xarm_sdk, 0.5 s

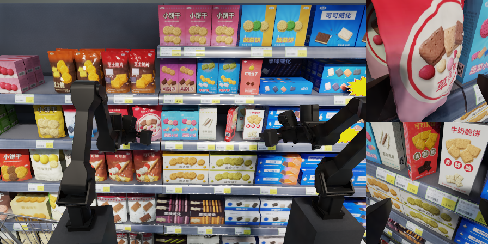R 310 -288 111, 84 41 -34, 44 -90 -1, 86. L 464 224 62, 82 -54 -19, -54 -84 2, 86. Camera -554 105 538, 92 -5 -39, -6 -100 0
right.set_servo_cartesian([309.6, -288.4, 111.4, -177.6, -69.9, 23.6])
right.set_gripper_position(847)
left.set_servo_cartesian([463.7, 224.4, 61.8, 173.7, -79.0, -26.7])
left.set_gripper_position(850)

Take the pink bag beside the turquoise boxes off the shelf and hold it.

right.set_servo_cartesian([309.7, -288.4, 111.6, -177.6, -69.9, 23.7])
right.set_gripper_position(850)
left.set_servo_cartesian([476.2, 216.7, 61.2, 173.8, -79.0, -27.3])
left.set_gripper_position(848)
